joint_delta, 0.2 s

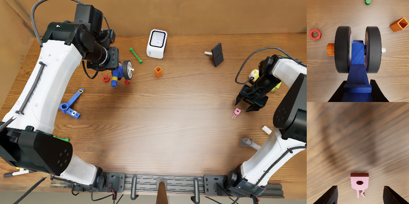R joints -19 122 84 -68 -6 17, 317 -347 35, -21 16 -97, -59 -80 -1, 49. L joints -8 100 100 -69 3 -8, 397 185 243, 35 -11 -93, -4 -99 10, 21. Camera 42 6 748, 38 5 -92, 2 -100 -5

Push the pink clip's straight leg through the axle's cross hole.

R501498492500501496499 L500500500500500500479
